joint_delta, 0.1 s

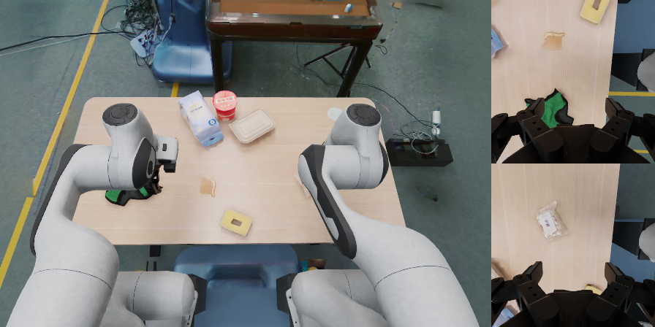R joints -1 -40 0 -153 -1 113 44, 335 -254 300, 0 -1 -100, -100 -2 0, 85. L joints 1 -40 0 -153 1 113 45, 332 256 299, -2 1 -100, -100 -1 2, 85. Camera -1 7 1105, 42 -2 -91, -1 -100 2

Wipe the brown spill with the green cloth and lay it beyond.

L503517512498509518527500
